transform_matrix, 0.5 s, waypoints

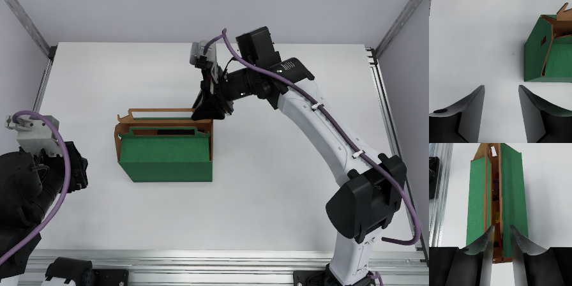R 362 35 250, -8 91 -42, 98 -1 -20, 21. L 236 300 234, 85 3 -53, 4 -100 0, 40. Camera 1 -7 860, 42 0 -91, 1 -100 0
right matrix: 0.190 0.979 -0.076 0.362 0.423 -0.012 0.906 0.035 0.886 -0.204 -0.416 0.250; gripper: 0.021
left matrix: 0.525 0.038 0.850 0.236 0.020 -0.999 0.032 0.300 0.851 0.000 -0.525 0.234; gripper: 0.040

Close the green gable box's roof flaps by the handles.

right matrix: 0.218 0.970 -0.106 0.355 0.429 0.003 0.903 0.034 0.877 -0.243 -0.415 0.245; gripper: 0.022
left matrix: 0.525 0.039 0.850 0.236 0.020 -0.999 0.033 0.300 0.851 0.000 -0.525 0.234
